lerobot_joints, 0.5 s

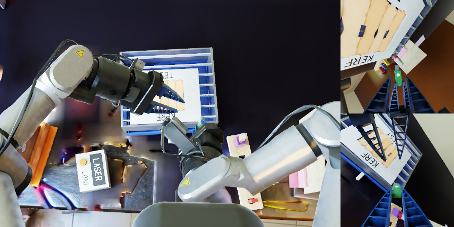R joints -86 -39 103 -134 -23 96 -14, 349 -67 184, 68 2 -73, 57 -64 52, 17. L joints -59 39 -57 -59 -51 -65 -127, 403 -9 178, -14 -83 -54, 58 -51 64, 28. Camera 134 2 1142, 25 1 -97, 2 -100 0
{"right_j1.pos": -85.7, "right_j2.pos": -39.1, "right_j3.pos": 102.6, "right_j4.pos": -134.3, "right_j5.pos": -22.9, "right_j6.pos": 95.7, "right_j7.pos": -14.2, "right_grip.pos": 17, "left_j1.pos": -59.1, "left_j2.pos": 38.7, "left_j3.pos": -56.6, "left_j4.pos": -59.4, "left_j5.pos": -51.3, "left_j6.pos": -64.5, "left_j7.pos": -127.2, "left_grip.pos": 28}

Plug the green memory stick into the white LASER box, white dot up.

{"right_j1.pos": -86.0, "right_j2.pos": -35.0, "right_j3.pos": 103.9, "right_j4.pos": -130.9, "right_j5.pos": -18.5, "right_j6.pos": 96.8, "right_j7.pos": -18.8, "right_grip.pos": 0, "left_j1.pos": -59.1, "left_j2.pos": 38.7, "left_j3.pos": -56.6, "left_j4.pos": -59.4, "left_j5.pos": -51.3, "left_j6.pos": -64.5, "left_j7.pos": -127.2, "left_grip.pos": 28}
